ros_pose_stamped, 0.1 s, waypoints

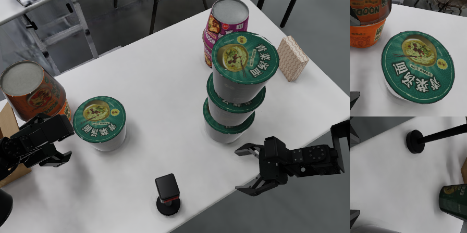R 359 -159 40, 42 67 -62, 85 -53 0, 89. L 624 215 111, 42 -38 -82, -90 -7 -43, 89. Camera 234 87 781, 41 -21 -89, -46 -89 0
right_pose: {position: {x: 0.3591, y: -0.1590, z: 0.0396}, orientation: {x: -0.787, y: -0.436, z: -0.382, w: 0.211}}
right_gripper: {position: 0.0886}
left_pose: {position: {x: 0.6245, y: 0.2149, z: 0.1110}, orientation: {x: -0.668, y: 0.682, z: -0.296, w: 0.019}}
left_gripper: {position: 0.0891}

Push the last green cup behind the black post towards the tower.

right_pose: {position: {x: 0.3593, y: -0.1592, z: 0.0399}, orientation: {x: -0.789, y: -0.433, z: -0.383, w: 0.209}}
right_gripper: {position: 0.0883}
left_pose: {position: {x: 0.6300, y: 0.2005, z: 0.0800}, orientation: {x: -0.668, y: 0.682, z: -0.296, w: 0.018}}
left_gripper: {position: 0.0737}
